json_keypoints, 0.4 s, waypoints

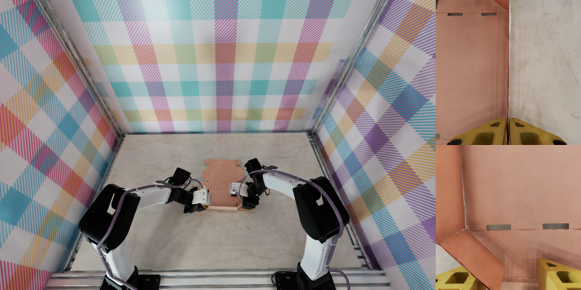R 311 -123 21, -2 33 -94, 99 -9 -5, 35. L 285 50 36, -3 -71 -71, -100 7 -3, 1. Camera -56 -8 860, 64 0 -77, -1 -100 -1
{"right": {"points": [312.6, -163.0, 133.8, 283.0, -120.4, 22.1, 338.2, -125.2, 19.4]}, "left": {"points": [288.3, 135.2, 121.2, 274.2, 51.2, 35.9, 295.5, 49.7, 36.6]}}

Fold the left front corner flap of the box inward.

{"right": {"points": [322.5, -154.5, 142.0, 296.9, -102.8, 33.1, 352.7, -107.2, 32.3]}, "left": {"points": [287.4, 136.1, 120.3, 274.8, 53.1, 34.0, 294.8, 51.8, 34.7]}}
